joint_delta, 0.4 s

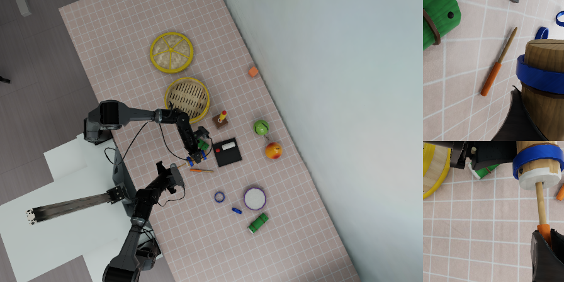R joints 53 91 -57 -22 33 74, 261 -16 120, 45 28 -85, 0 -95 -31, 9. L joints -20 120 -85 -59 59 6, 372 -8 96, -5 -77 -64, 13 -64 76, 38. Camera 407 -88 1199, 5 11 -99, 91 -42 0

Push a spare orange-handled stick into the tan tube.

R480515487507488471491 L500500500500500500490
